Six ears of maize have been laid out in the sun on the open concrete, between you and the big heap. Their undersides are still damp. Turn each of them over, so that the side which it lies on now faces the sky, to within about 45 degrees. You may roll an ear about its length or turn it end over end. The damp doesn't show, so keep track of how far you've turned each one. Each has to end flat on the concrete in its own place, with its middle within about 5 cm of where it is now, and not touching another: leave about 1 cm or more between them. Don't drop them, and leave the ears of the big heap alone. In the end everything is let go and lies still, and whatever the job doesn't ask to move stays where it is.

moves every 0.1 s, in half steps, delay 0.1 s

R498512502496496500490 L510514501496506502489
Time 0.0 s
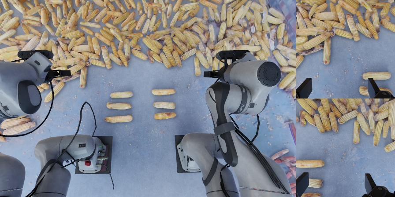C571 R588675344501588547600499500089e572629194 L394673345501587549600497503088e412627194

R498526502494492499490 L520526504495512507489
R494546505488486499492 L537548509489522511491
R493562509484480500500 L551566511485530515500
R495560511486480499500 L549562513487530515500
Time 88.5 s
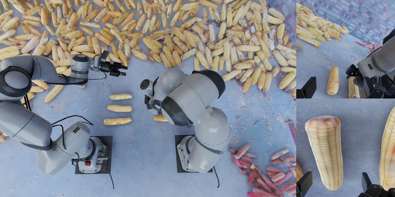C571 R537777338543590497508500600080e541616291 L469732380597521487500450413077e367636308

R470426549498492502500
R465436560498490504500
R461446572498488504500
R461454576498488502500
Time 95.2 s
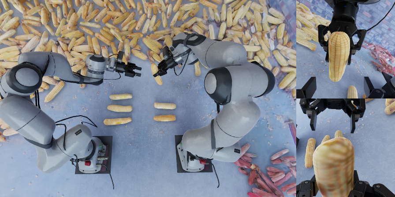C571 R513735379421557477505544590052e579617306 L495732378596523486500449414077e377638316

R486462519491506533490 L541502512
R486460517491506533490 L541502512
R489468513494504527490 L537502513
R493472511496504522490 L533502511
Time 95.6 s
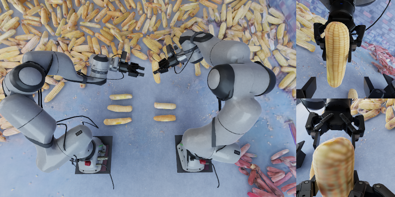C571 R513731382413543478502548588052e583620309 L500732379596523486500449414077e379639317

R493472509496504518490 L527500512
R493472507496502516490 L525500512
R493470507496502516490 L525500512
R495470507496502516490 L525502512
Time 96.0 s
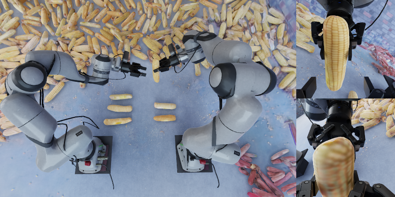C571 R513728383410538478500550587052e585621310 L502732379596523486500449414077e380639318

R494476505497502514490 L523502512
R496482502499500510490 L519502512
R494488501499500508490 L515502511
R494490501 L513500511
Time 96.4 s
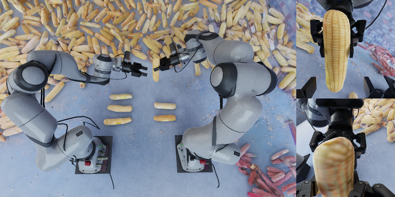C571 R513726383408534479499550586052e586622310 L504732379596523486500449414077e381640319

R494490499 L511500511
R494490499 L511500509
R496492500 L509502507
R498494500 L504502504
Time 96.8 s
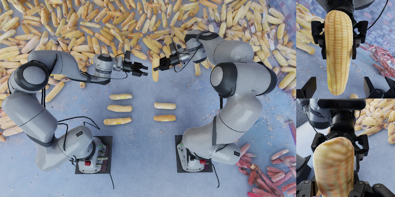C571 R512725383408532479498551586052e586622311 L505732380597522487500449414077e381641320

hold
hold
hold
hold
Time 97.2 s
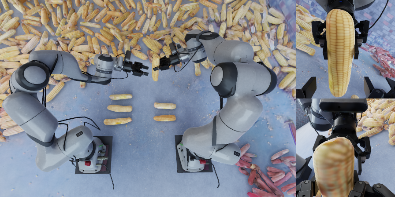C571 R512725383407531479497551586052e586622311 L506732380597522487500450413077e381642320

hold
L524506494
L547510492
L571516487
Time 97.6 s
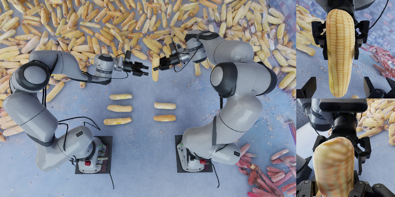C571 R512725383407531479497551586052e586622311 L507733380597522488500450413077e382642321

L585518486
L570516491
L548510497
L520504504500498498460
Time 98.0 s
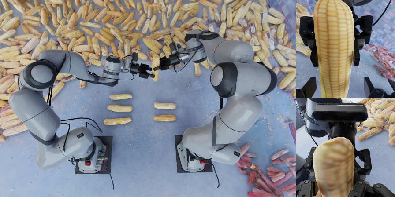C571 R512725383407531479497551586052e586622311 L518735377596523487500450413077e387644324

L501500508500498498460
L495498509500498498460
L496498504500500498460
L498496500500500498460
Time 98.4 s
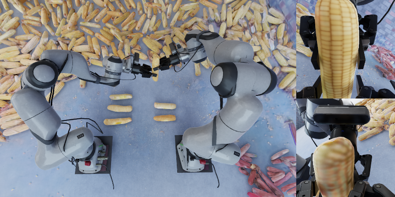C571 R512725383407531478497551586052e586622311 L519736379597523488501450413048e387646325

R500504502 L502494496500502496460
R504502504500500498527 L498494496500502496460
R510500503500500498527 L494492497500502496460
R523496508500500498527 L482494496501504506490
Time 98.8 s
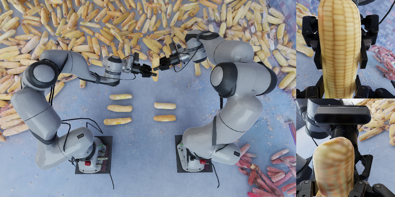C571 R512725383407531479497551586058e587622311 L519736379597523488501450413048e387645325

R537492509500500498520 L468492497503506514490
R551488507500500498511 L459498492507510531490
R563486506 L451506487510514545490
R580496498 L456512480509514553490
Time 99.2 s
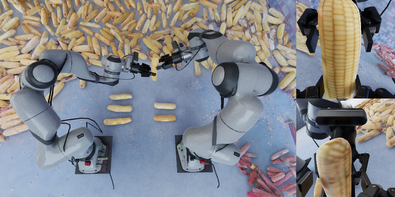C571 R517722386407530481498550587079e589622310 L515736380595529487502454411048e389642323

R594504491497496494500 L464518475509514555490
R601512486497496494500 L471522473509512553490
R575512485497496494500 L476518478506508542490
R575514485500496496500 L480524480506506542490
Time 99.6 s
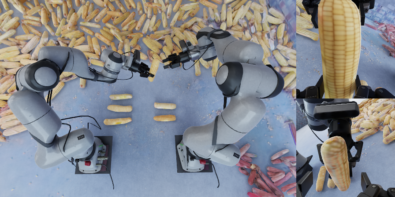C571 R530722387407531481499550586079e592623309 L513739378586548484505459409048e396634319

R577516485500494496500 L480530482506506542490
R589518484500494496500 L482536482506508546490
R599520487500494498500 L490540481506508548490
R605522488 L494540482509508549490
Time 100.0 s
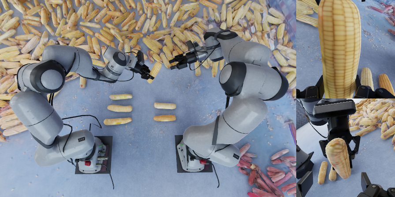C571 R542723385407531481499550587079e596623309 L513745375577561482508463407048e404629317

R601522488 L499538486508506547490
R599524489498494498500 L505538489510506547490
R597522489498494498500 L507540491510506547490
R589522490498494498500 L508536495510504543490
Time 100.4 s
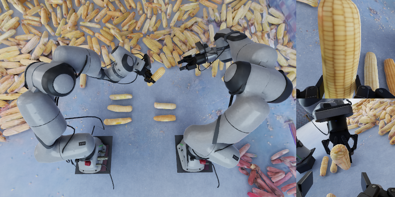C571 R556724384407531481499550587079e601626309 L515752372561577481510469405048e415627315

R592520491498494498500 L512538497512504545490
R594522491498494498500 L516540497512506547490
R582520492500494498500 L512534501512504541490
R586522492500494498500 L518538498512504543490
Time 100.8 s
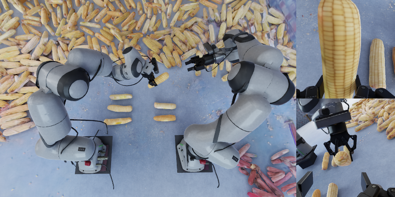C571 R569726384407531482500550587079e606629309 L519760369544588483510476403048e427628313

R589522490498494498500 L520544498512506547490
R571520491498494496500 L512538501510504539490
R575520491498494498500 L518544498510504543490
R579520491498494498500 L518554498510506547490
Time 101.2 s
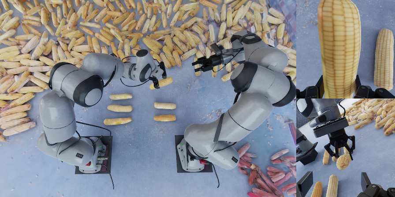C571 R581727383407531482500550587079e610632310 L524766367526596487510484402048e440631310

R581520490498494498500 L516562499513508555490
R584520492498494498500 L522566498513508557490
R576520493498494498500 L520566502516508559490
R568520494500494496500 L515564509516508561490
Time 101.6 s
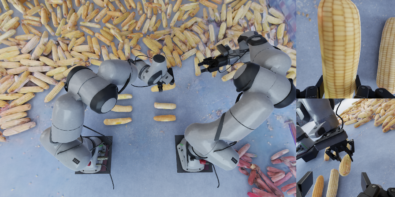C571 R592728383407531482500550586079e615636310 L527775363501600491506491401048e453637306

R556518493500494496500 L506560518517506555490
R548516494498492496500 L500558526516504547490
R535514493498492498500 L499554530513502531490
R528514493498494498500 L497552532510500521490
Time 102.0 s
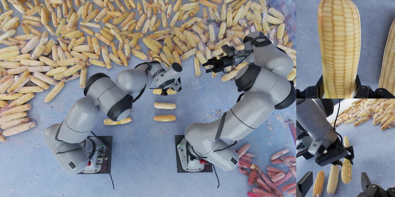C571 R598729382407531481499550587079e617639311 L531784361480598497502497400048e464648304

R518514494498494496500 L491542533507498513490
R513514493498494496500 L485534532507496511490
R509512491498494496500 L483524528507496509490
R507510491498494496500 L484518524507496509490
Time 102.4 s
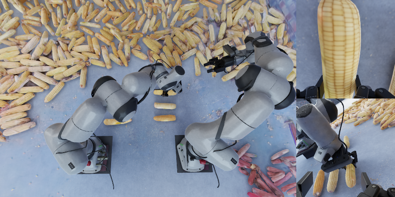C571 R600729383407531481499550587079e618641311 L531790362478598497502498400048e468655304

R507510491498494496500 L484512520507496509490
R507510491498494496500 L486510519507498509490
R505510493 L484512520507498507490
R504508496 L484514520507498507490
